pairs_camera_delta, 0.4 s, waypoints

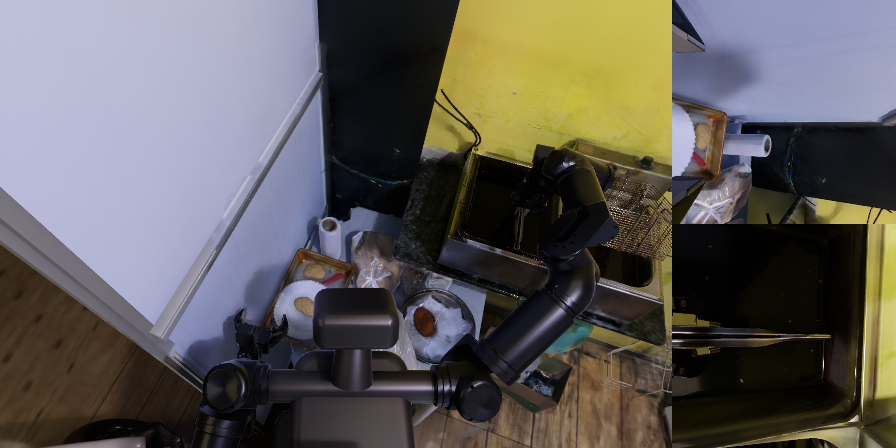R 540 -41 1191, 15 34 93, 93 27 -25, 19. L -198 243 1162, 16 -68 72, 99 15 -8, 107. Camera 1415, 0 -55 -84

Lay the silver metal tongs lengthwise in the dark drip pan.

R: position x=+1 y=+5 z=+5 rotation rx=-0.6 ry=-0.3 rz=+0.1 grip=+41
